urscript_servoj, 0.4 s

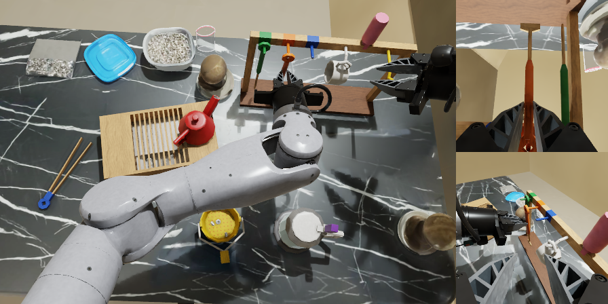R joints 13 -19 -26 -72 68 6 60, 509 -301 292, 40 71 -57, 87 -50 0, 32. L joints 39 -96 -14 -68 109 -7 -69, 572 -141 190, 91 -3 -41, 2 100 -4, 10. Camera 164 3 854, 30 -3 -95, 3 -100 4
servoj([0.2245, -0.3317, -0.4593, -1.2545, 1.1955, 0.1075, 1.0417]) # right
rq_move(158) # right
servoj([0.6805, -1.6813, -0.2374, -1.1796, 1.9049, -0.1210, -1.1975]) # left
rq_move(224) # left

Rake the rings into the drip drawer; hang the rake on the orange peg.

rq_move(156) # right
servoj([0.6766, -1.6824, -0.2346, -1.1540, 1.9139, -0.1012, -1.1735]) # left
rq_move(255) # left
